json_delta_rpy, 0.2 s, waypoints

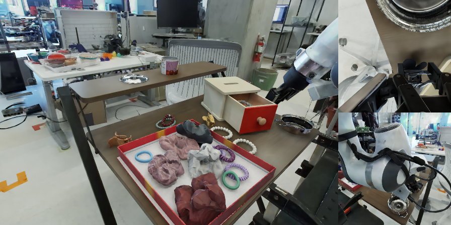R 566 -279 43, 45 -6 -89, 15 99 1, 40. Camera 278 428 336, 69 -55 -46, -61 -79 4

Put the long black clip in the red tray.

{"arm": {"position": {"x": -7.4, "y": 1.1, "z": 33.1}, "rotation": {"roll": 0.0, "pitch": 1.0, "yaw": 0.3}, "grip": 0.00}}
